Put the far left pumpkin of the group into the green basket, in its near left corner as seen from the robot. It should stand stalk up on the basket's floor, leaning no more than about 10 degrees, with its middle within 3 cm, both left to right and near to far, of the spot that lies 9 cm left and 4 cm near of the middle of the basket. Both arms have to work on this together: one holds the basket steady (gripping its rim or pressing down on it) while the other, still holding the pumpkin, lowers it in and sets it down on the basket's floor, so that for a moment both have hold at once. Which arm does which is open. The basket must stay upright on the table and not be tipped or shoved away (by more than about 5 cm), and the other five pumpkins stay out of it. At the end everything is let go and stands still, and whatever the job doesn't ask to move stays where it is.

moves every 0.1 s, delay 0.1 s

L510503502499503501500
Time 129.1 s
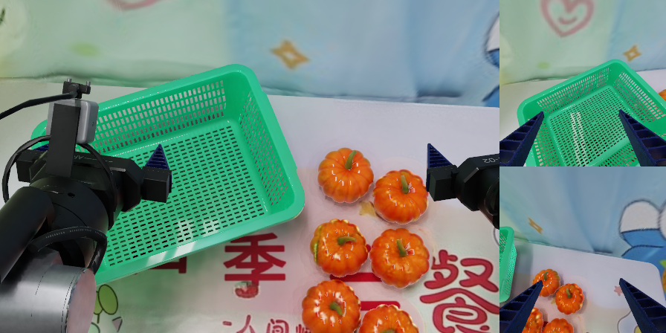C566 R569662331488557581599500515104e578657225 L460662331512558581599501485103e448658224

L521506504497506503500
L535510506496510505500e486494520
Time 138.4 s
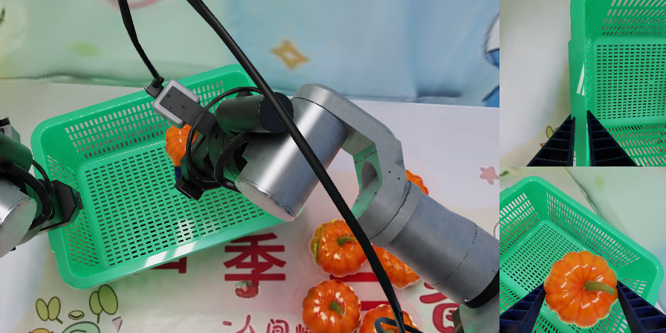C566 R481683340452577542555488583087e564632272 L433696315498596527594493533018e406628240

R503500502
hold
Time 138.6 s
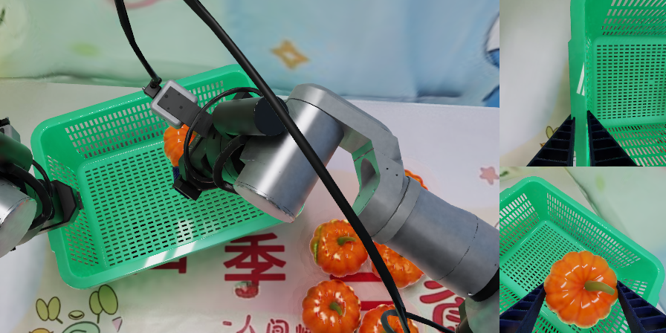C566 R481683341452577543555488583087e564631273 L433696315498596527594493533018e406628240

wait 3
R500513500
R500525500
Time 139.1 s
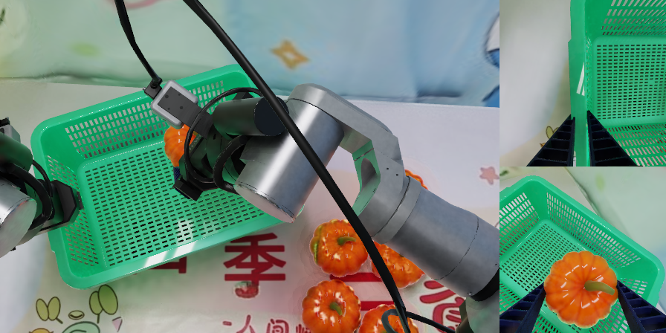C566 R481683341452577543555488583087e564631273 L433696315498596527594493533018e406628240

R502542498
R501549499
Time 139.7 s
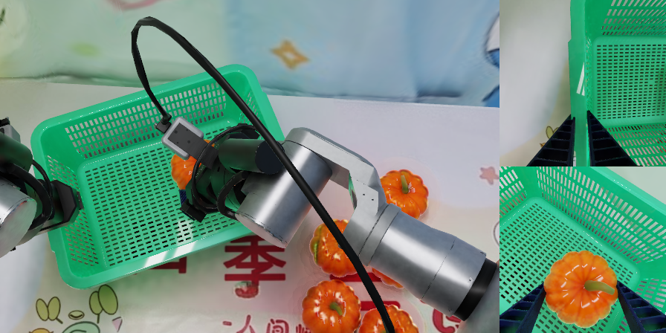C566 R481706341452577543555488583087e561634270 L433696315497596527594493533018e406628240

R500513499
R501511499
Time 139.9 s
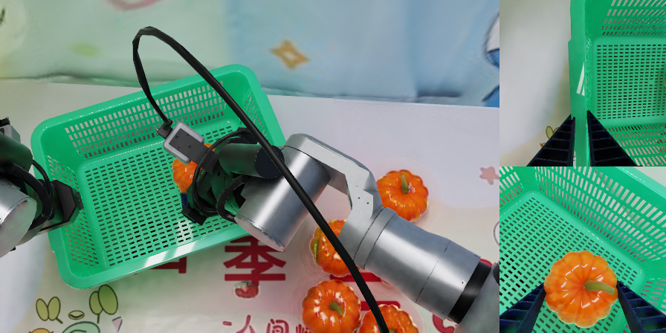C566 R481709341452577543555488583087e559634270 L433696315497596527594493533018e406628240

R500507499e500495505
R500504499e502494506
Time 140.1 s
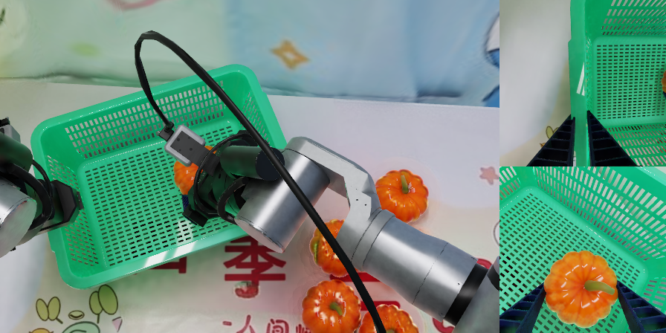C566 R480711341452577543555488583087e559634270 L433696315497596527594493533018e406628240

R502501500500500499516 L500500500500500500527
R503500500500501499516 L500500500500500500527
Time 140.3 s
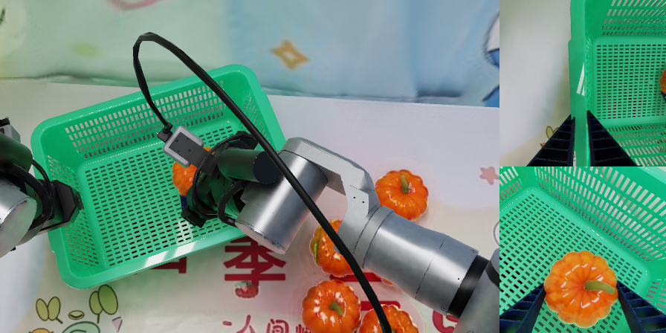C566 R480711341452576543555488583088e559633271 L433696315498596527594493533020e406628240

R502500500500500499513 L499499501500500500520
L499498502
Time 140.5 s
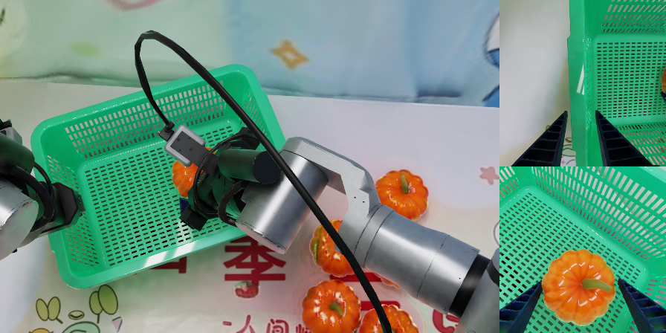C566 R481711341453577543556488582100e559633271 L433697315498596526594493532040e406628240

L499498502
L499498502
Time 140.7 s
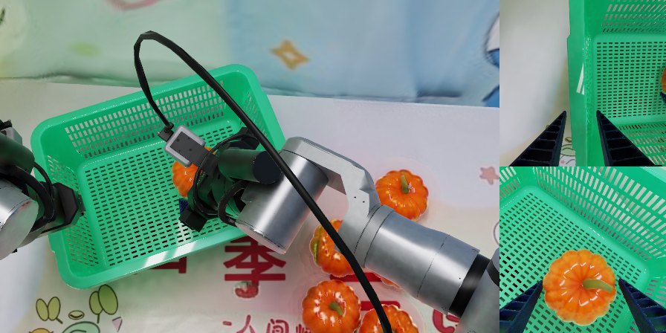C566 R481711341453577543555488583102e559633271 L433697315498596526594493532043e406628240

L499498502
L499498502
L499498502
L499498502
L499498502
hold
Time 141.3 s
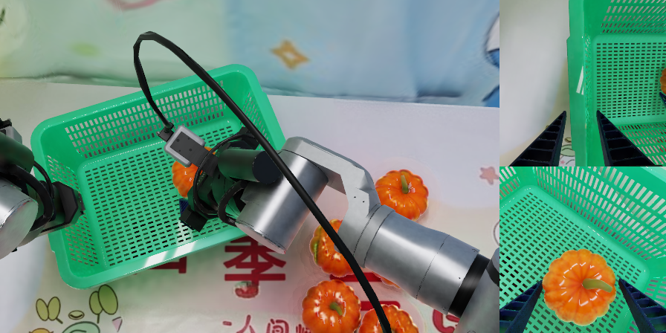C566 R481711341453577543555488583102e559633271 L433696315498596526594493533043e406628240

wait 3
R500490500
R500479500
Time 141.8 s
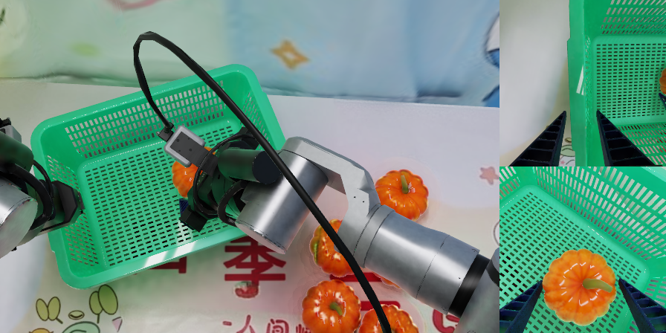C566 R481711341453577543555488583102e559633271 L433696315498596527594493533043e406628241

R499464501 L499490500
R499456501 L500480500
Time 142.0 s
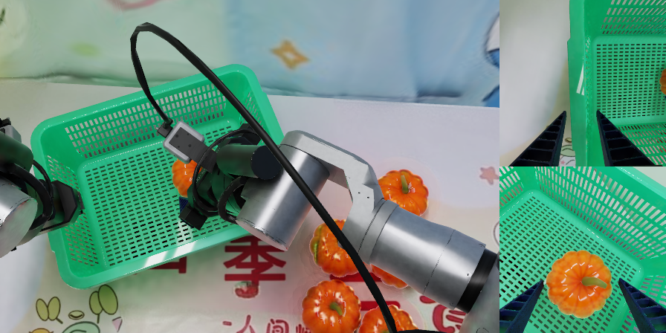C566 R481706340453578542555488583102e562632272 L433696315498596526594494533043e406627241

R497448502 L504466503501500500506
R497445501 L506458503500501500506
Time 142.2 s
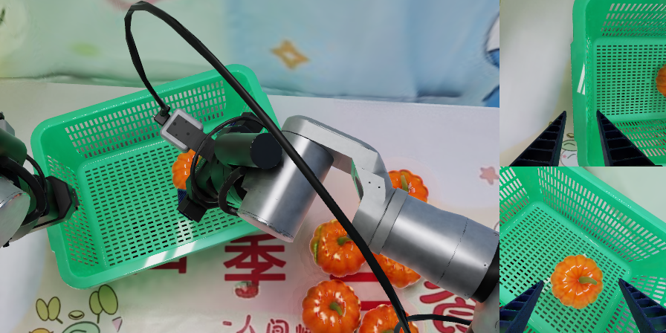C566 R481697340454578542555488583102e565629275 L432690315497597526594494533044e405625242

R509448502499505501493e517478514 L522466513500502502521
R522453503497509501493e520479512 L538478521500502503518
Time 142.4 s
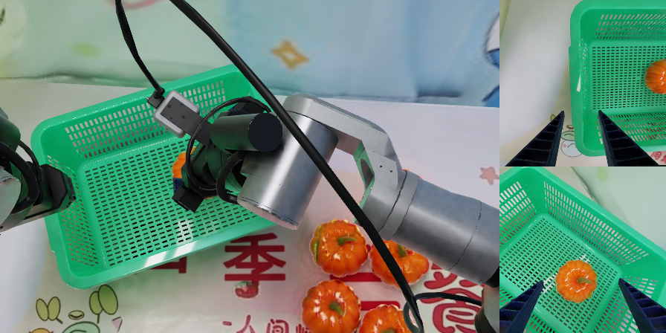C566 R482686340454578543557489582100e568626277 L434682316497597526594495533053e406623246

R538473504496510500485 L549492522499503502527e527493544
R546489504495512500488 L547499524499502503519e531491543
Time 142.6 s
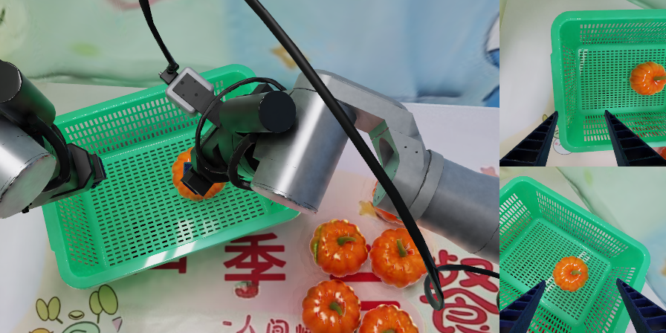C566 R488678341457579544562491578093e572622279 L443678321495597525595497532070e410622254

R553501503495513499483 L548503523498503504527
R552501502495513500488 L549504523498502504519
